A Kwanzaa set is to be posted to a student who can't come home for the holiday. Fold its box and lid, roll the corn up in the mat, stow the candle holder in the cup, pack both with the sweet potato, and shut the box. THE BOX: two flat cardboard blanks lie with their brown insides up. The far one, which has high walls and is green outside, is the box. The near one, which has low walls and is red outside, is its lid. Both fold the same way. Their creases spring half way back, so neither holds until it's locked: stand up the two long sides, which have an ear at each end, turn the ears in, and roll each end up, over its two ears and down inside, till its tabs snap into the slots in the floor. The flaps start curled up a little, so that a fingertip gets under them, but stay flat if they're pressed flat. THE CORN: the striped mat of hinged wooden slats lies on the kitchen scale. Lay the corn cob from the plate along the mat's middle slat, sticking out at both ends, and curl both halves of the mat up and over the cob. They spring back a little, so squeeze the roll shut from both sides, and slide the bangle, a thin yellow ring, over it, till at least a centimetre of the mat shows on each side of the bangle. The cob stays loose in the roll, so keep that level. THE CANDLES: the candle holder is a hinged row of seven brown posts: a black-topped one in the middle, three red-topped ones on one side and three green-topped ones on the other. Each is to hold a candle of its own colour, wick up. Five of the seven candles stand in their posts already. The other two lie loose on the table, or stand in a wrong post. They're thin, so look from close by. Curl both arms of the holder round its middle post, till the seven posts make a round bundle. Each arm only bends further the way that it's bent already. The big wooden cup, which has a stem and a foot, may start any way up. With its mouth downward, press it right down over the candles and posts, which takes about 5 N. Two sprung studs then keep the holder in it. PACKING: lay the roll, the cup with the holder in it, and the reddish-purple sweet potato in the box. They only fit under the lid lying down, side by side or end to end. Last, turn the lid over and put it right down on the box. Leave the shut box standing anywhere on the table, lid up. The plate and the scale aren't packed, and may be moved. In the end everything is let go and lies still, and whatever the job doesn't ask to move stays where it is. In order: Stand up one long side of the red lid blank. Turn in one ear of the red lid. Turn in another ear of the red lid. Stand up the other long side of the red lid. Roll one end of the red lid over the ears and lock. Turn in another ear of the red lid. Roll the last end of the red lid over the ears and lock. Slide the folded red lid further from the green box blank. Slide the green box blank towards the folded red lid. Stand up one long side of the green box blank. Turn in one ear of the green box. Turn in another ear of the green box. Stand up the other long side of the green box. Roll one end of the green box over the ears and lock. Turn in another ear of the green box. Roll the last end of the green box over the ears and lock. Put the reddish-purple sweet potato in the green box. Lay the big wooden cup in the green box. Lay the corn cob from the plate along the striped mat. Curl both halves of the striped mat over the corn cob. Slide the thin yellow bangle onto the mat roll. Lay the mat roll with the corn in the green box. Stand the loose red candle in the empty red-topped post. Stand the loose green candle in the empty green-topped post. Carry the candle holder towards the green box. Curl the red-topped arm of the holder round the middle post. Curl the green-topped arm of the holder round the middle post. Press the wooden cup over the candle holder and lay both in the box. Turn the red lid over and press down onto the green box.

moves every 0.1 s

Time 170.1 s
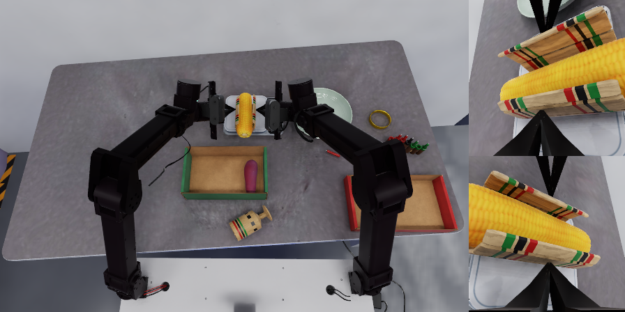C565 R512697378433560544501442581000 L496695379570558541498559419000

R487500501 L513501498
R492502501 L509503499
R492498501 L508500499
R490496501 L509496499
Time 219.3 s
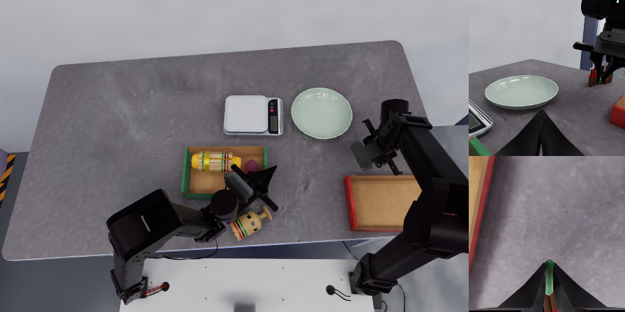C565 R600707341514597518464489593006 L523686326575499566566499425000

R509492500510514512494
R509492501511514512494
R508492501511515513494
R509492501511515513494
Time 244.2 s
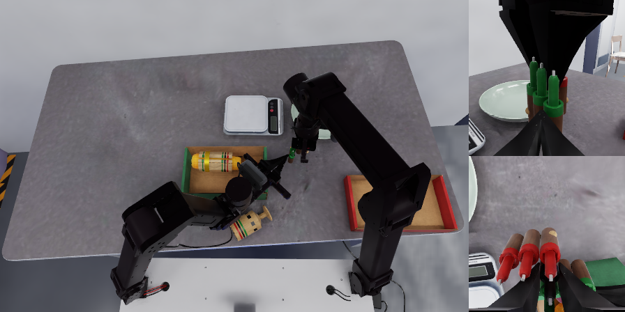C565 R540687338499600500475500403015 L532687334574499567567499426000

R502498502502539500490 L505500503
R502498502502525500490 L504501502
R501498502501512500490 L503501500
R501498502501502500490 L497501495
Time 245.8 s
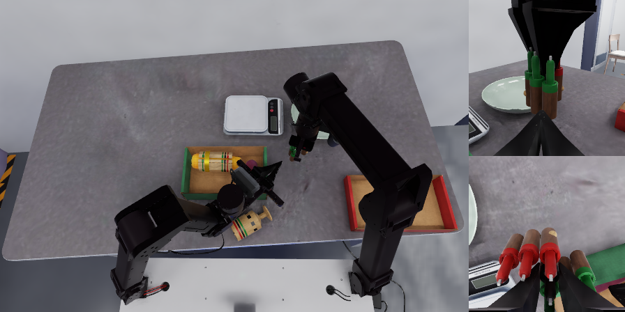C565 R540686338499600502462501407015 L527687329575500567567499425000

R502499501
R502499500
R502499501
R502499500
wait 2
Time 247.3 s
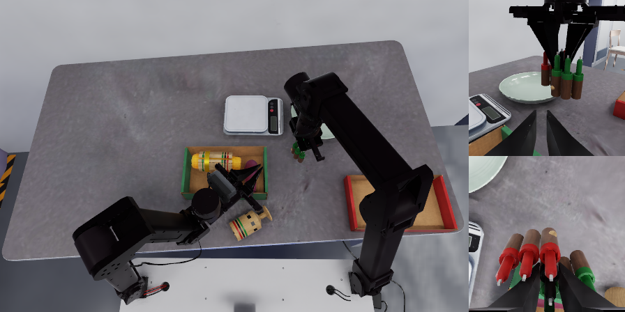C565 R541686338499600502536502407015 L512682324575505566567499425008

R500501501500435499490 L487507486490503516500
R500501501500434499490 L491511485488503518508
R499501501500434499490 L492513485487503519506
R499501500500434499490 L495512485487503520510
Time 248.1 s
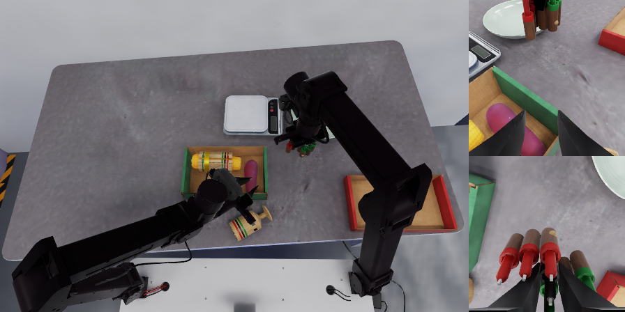C565 R543686338500600498592501540015 L508686314566554553561503421028

R506520503500465500490 L495508484487502520508
R509525505501474501490 L495508484487502519511
R510522507502477502490 L495508484487502519507
R509521507502477502490 L495507484487502520511
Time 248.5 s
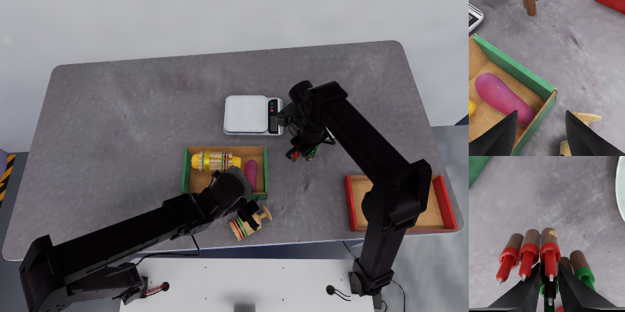C565 R548695338502600497573501568015 L507688308552576540557504418040

R508522506502477502490 L495506483487502520508
R508522505502477502490 L494506483487502520511
R508522506502477502490 L494506483487502520507
R507520506502479502490 L494505483487502518511
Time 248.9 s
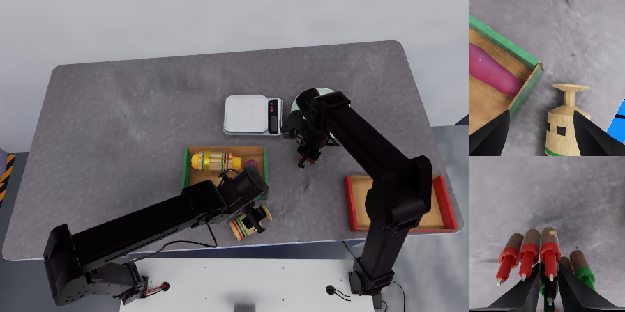C565 R553704339502600497552501585015 L507691303533591525554504416053

R505518506501482502490 L494504484488502516508
R503515505501487502490 L494502487491501513505
R500514503501492502490 L495502488491501513508
R498512502500496502490 L496502488491501512507
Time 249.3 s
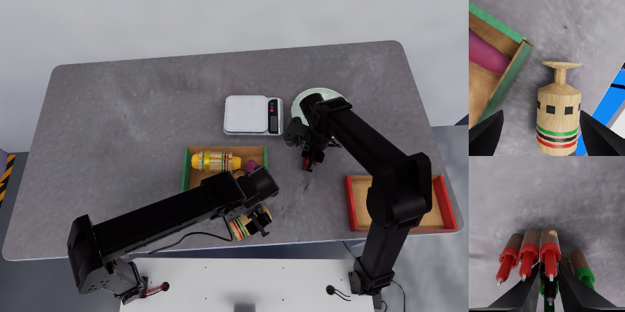C565 R555709340503600498539501592015 L506692299519597515552503415062

R496511503 L496502488491501512500
R496507502 L496500491494501508500
R497504501 L497500492494501507507
R497502501 L497500491493501508507
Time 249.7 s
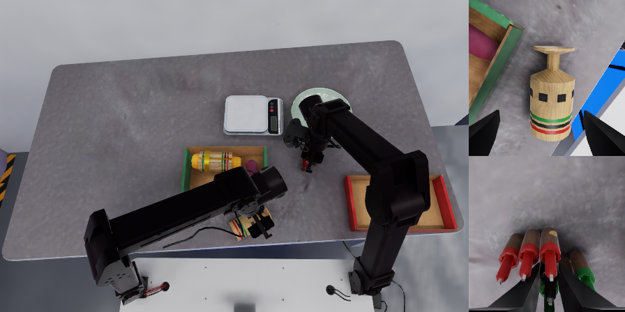C565 R555711340503600498538501593015 L506693296507600506550501414069

R497502501 L497501489492501510505
R496502501 L496500489493501510500
R496502501 L496500493495500507500
R496502501 L497499496497500503500
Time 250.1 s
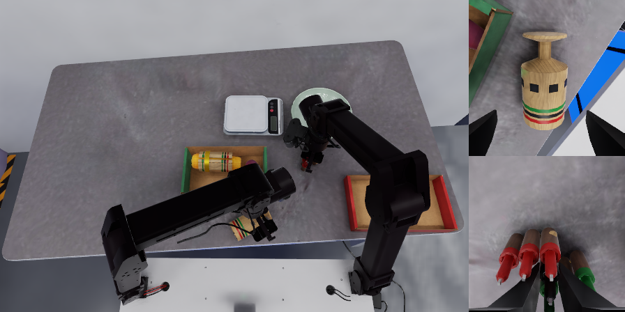C565 R555711341502600498538501593015 L505694293498600499549500413072

R497501500 L498498498
L499498499
L499498499
L499498499
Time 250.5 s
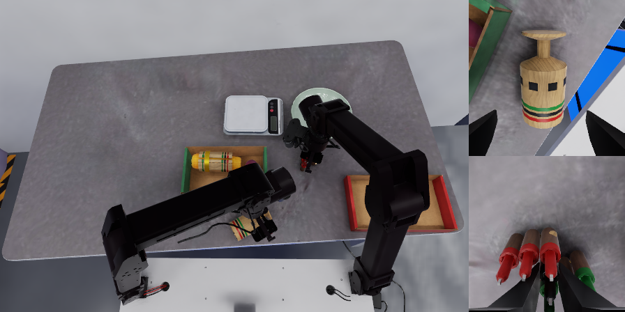C565 R554712341501600498538502593015 L505693293498600498549500413072

hold
hold
hold
hold
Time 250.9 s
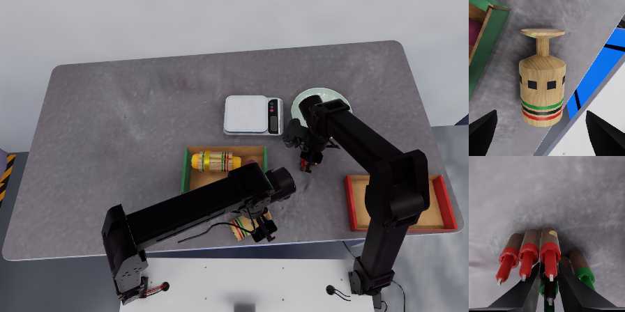C565 R554712341501600498538502593015 L505693293497600498549499413072

R500500500500500500514 L500515500498500505500
L500530500495500511500
R500500500500500500496 L499531500495500511500
R500493500500500500493 L498530500495500511500
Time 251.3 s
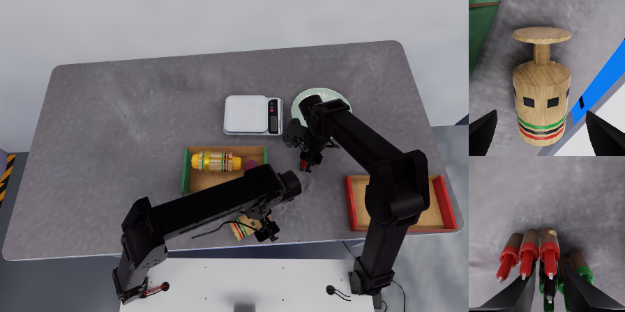C565 R554711341501600498538501593020 L506703293487599493549500413072

R500486500 L499531501494500511500
R501488499 L498524500495500509500
R501481497 L497520499496500507500
R501473497 L499519500497500506500
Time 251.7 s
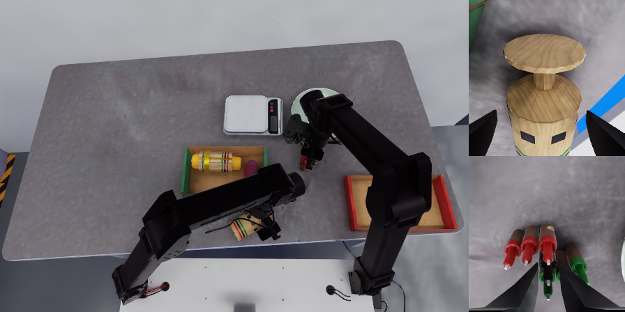C565 R554705342500600499538501593018 L505712293477596487550500413072

R501479497500505500520 L499516499498500505488
R501492496499510500520 L498506499499500502488
R501501496498513500532 L499499500500500500479
R501501497499514500523 L499499500500500500485
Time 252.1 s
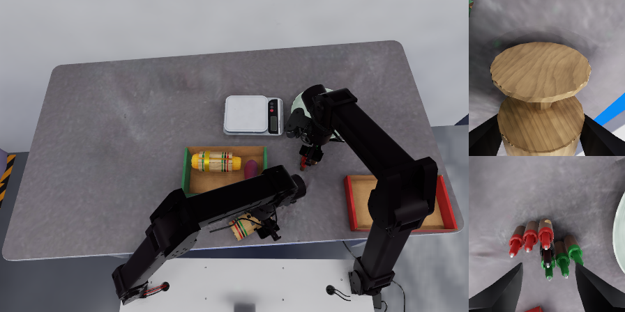C565 R554701341500600499548501588050 L505715293474595485550500413057

R501501498499514500532 L499499499500500501490
R501501498499514500522 L499500499500500501490
R501506499499512500523 L499500500500500500490
R501511499499509500513
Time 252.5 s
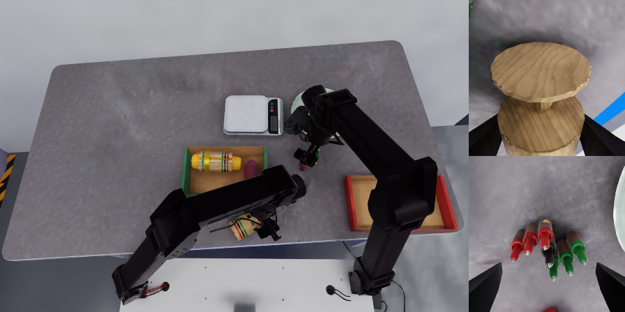C565 R554702341500600499561501580082 L505715293474595485550500413057

R501519500499505499508
R501522501
R501521501
R501512501
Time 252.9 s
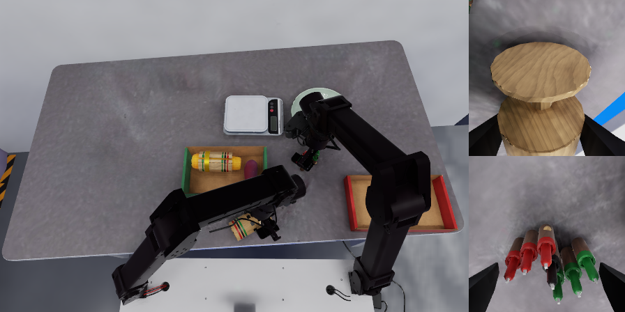C565 R554709340500600498563502578085 L505715293474595485550500413057

R501510501
R501510500
R502512500
R502510500
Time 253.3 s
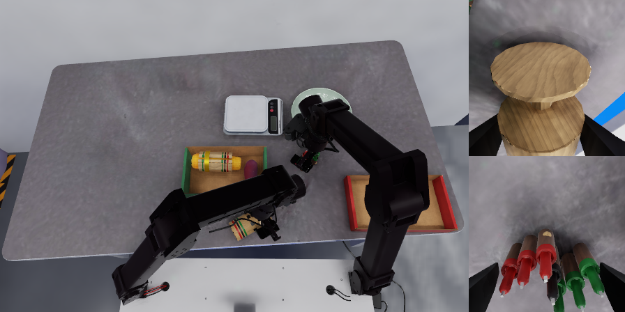C565 R554712340500600498563502578085 L505715293474595485550500413057

R501510500
R502510500
R502510500
R502506500500501499494
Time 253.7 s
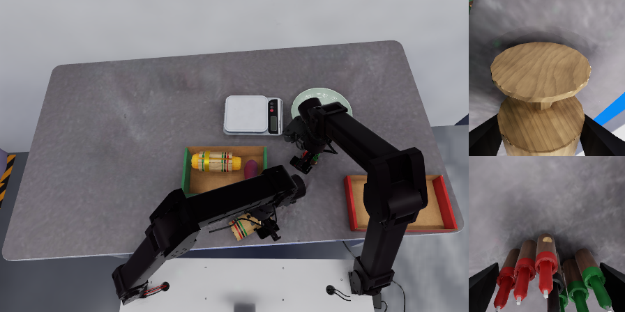C565 R554715341500600498563502578085 L505715293474595485550500413057

R502503500500501499494
R502502500500501499495
R502502499
R502502499
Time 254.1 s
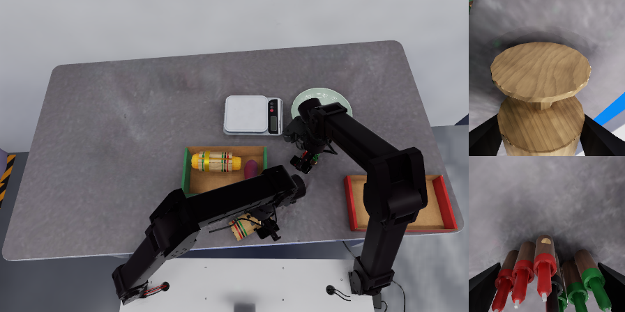C565 R554715341500600498563501577082 L505715293474595485549500413057

R502502499
R501501500500500500488
R501501500500500500489
R501500500500500500493
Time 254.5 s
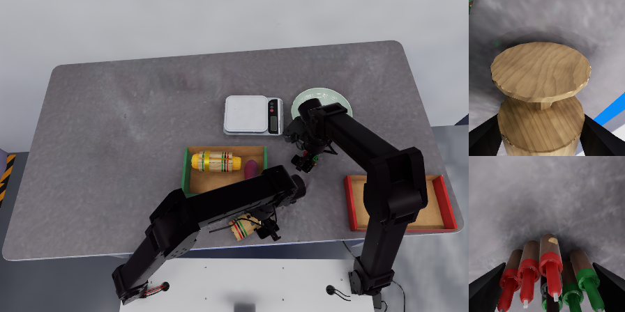C565 R554716341500600498564501577073 L505715293474595485549500413057

hold
hold
hold
R500500500500500500487
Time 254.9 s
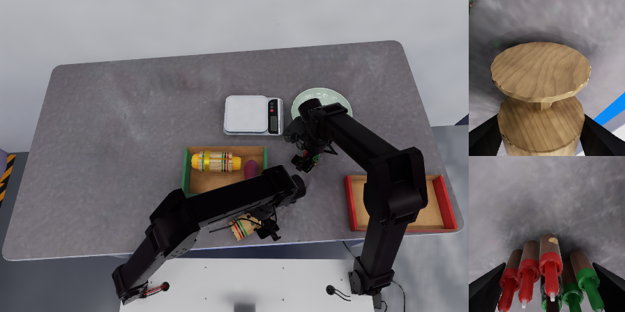C565 R554716341500600498564501577070 L505715293474595485549500413057

R500500500500500500487
R500500500500499500492
hold
hold
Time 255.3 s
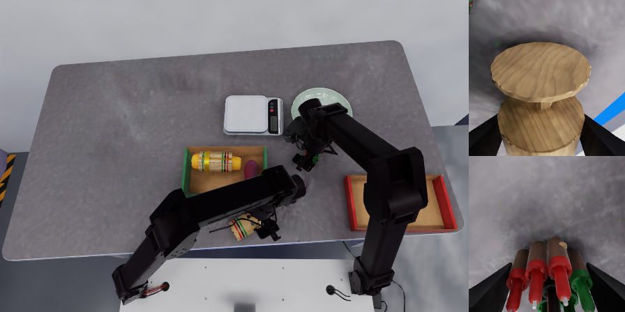C565 R554716341500600498563501577062 L505715293474595485549500413057

hold
R500500500500500500488
R500500500500500500488
R500500500500500500492
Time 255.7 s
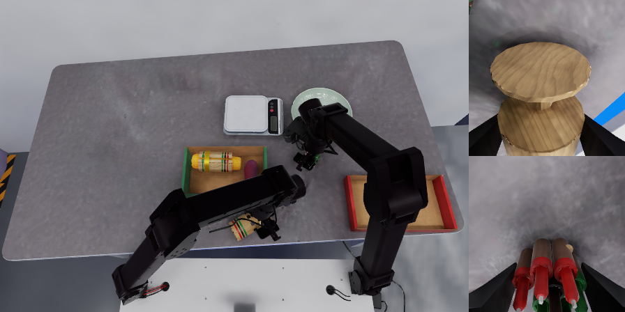C565 R554716340500600498563501577054 L505715293474595485549500413057

hold
hold
hold
R499500500500500500486
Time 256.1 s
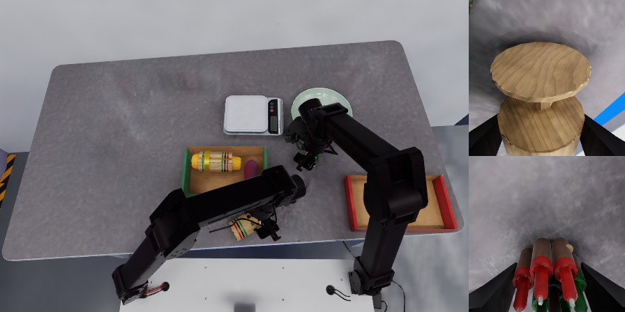C565 R554716340500600498563501577051 L505715293474595485549500413057

hold
R499500500500500500491
R499500500500500500493
R499500500500500500492
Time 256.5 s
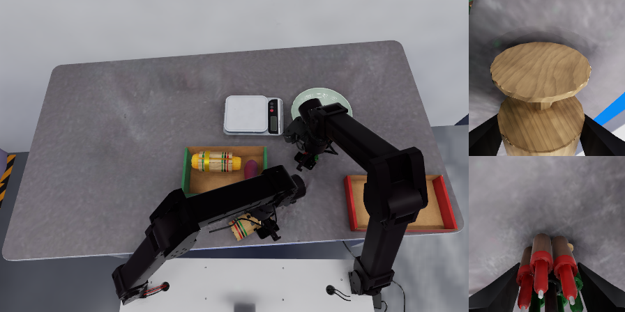C565 R554716340501600498563501577048 L505715293474595485549500413057

R499500500500500500492
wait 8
R500500500500500501514 L500488500502499497490
R500500500500500501509 L501477500505498494490
R500485500500500500511 L503465501509497489490
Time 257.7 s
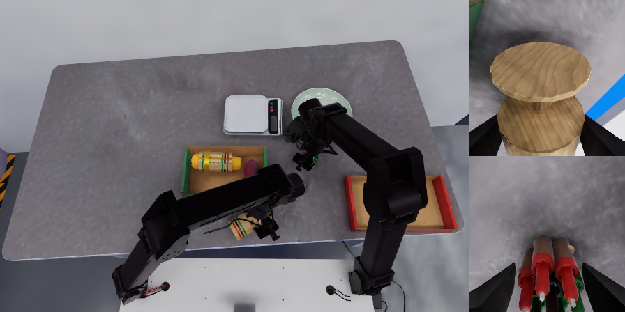C565 R554715341500600498563501577057 L505709293480597489551500414057

R501470499500500499505 L505462501512496485490
R504458497501500501500 L509464506513496483490
R507455495502499503500 L514468511514495482490
R514469492505497508496 L519476517514495482490
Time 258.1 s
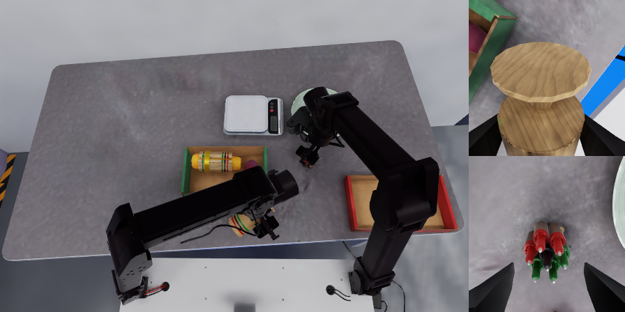C565 R555702340496600501563501578059 L507696295500600504555504416057

R519483489508495512500 L521479520514495482490
R521493490511494515491 L525482524514495482490
R520494493513494517492 L526483526515495481490
R519493494514493517490 L528483527515495481490
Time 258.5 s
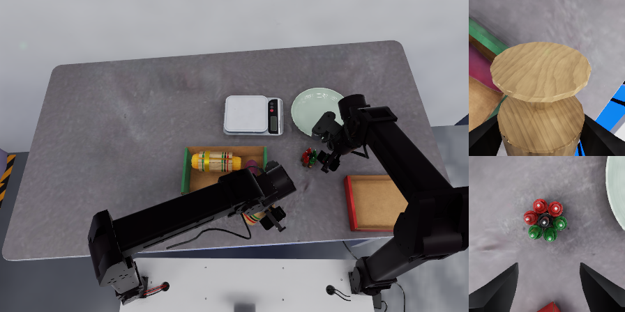C565 R563699336477597511559505580051 L515689302520596522559506420057

R519493494514493517493 L528482528515495481490
R518493493514492517490 L529482529515495480490
R518493492514492517492 L528482529515495480490
R518492492514492517490 L530482531515495480490
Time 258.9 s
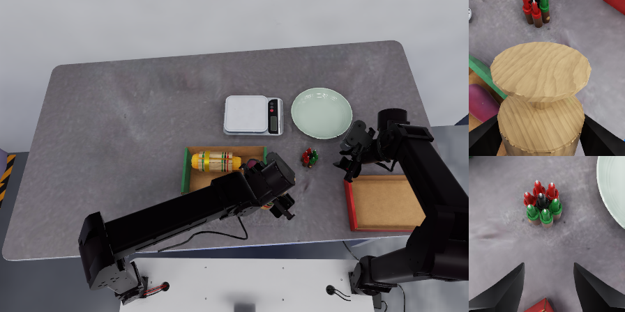C565 R571698332455587522553506584040 L523684312538584539565506424057

R518491491514492517493 L531482531515495480490
R518491490514492517490 L532484532515495480490
R517492489514493517492 L533487533514496481490
R509495492509495511495 L523490523510497487490
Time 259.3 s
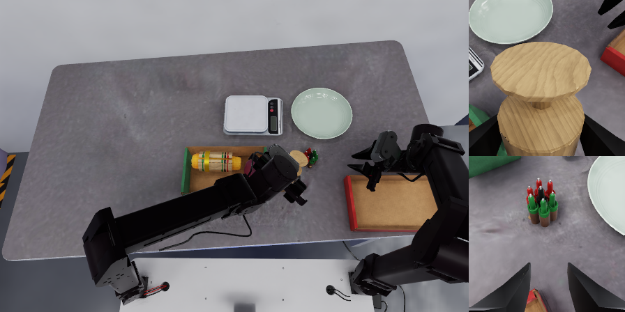C565 R578697330437571531547504588031 L532681322551568553570504428057

R508494492509495510493 L522491523509497487490
R512494491510494512493 L526493526510497486490
R512495491508495511495 L524495523509498488490
R504495494505497506500 L524494525510497488490
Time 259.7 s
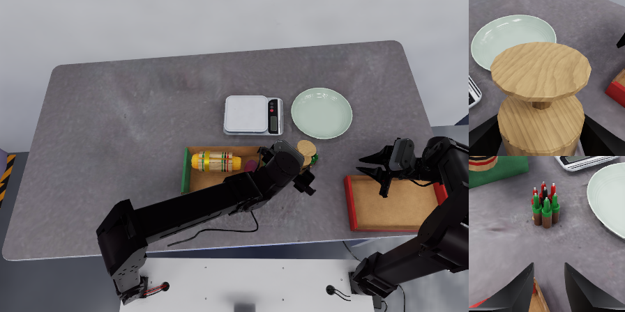C565 R583696328427560533543502590026 L540681330557556560572503430057

R498494497503498502500 L527492527511497486490
R498496499 L525493524509497487490
R499496499 L522491522509497488490
R499496499 L520489521508497489490
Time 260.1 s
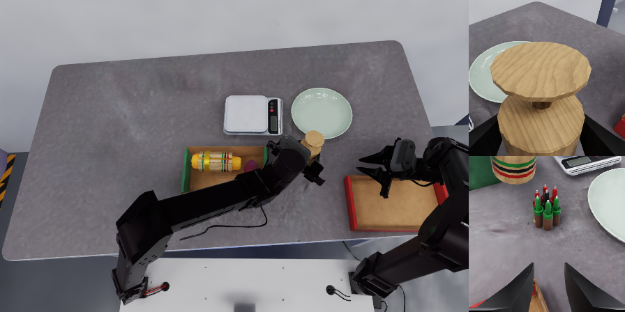C565 R582696328427559533542501591026 L546682337560544566574501432057

R499496498 L518491519508498490490
R499497498 L515492516506498491490
L511492512505498492490
L508495508504499494490
